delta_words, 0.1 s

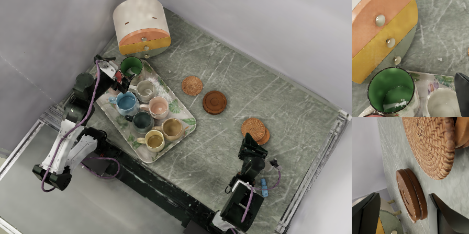R 317 1373 276, 35 39 85, -15 92 -37, 40. L -198 1108 497, 61 16 77, 76 13 -63, 92. Camera 1439, 0 96 26, 100 0 0

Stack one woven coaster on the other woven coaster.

R left 1 down 3 near 1 tipnear 1 open 1 L right 0 tipaway 0
